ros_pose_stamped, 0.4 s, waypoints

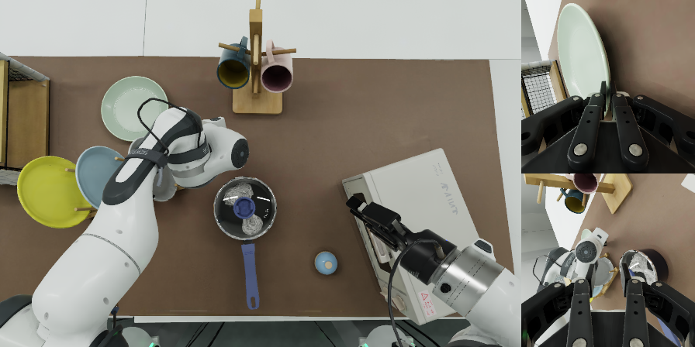R 450 -183 329, 55 59 -60, -40 -44 -80, 34. L 701 286 34, 37 72 -58, -25 -53 -81, 7. Camera 451 0 864, 12 -1 -99, 0 -100 1
right_pose: {position: {x: 0.4500, y: -0.1833, z: 0.3292}, orientation: {x: -0.832, y: 0.325, z: -0.167, w: 0.418}}
right_gripper: {position: 0.0340}
left_pose: {position: {x: 0.7010, y: 0.2864, z: 0.0341}, orientation: {x: -0.867, y: 0.203, z: -0.112, w: 0.442}}
left_gripper: {position: 0.0072}

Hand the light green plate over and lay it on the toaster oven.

right_pose: {position: {x: 0.4500, y: -0.1832, z: 0.3289}, orientation: {x: -0.832, y: 0.326, z: -0.166, w: 0.417}}
right_gripper: {position: 0.0342}
left_pose: {position: {x: 0.6911, y: 0.2578, z: 0.1701}, orientation: {x: -0.851, y: 0.263, z: -0.134, w: 0.435}}
left_gripper: {position: 0.0000}
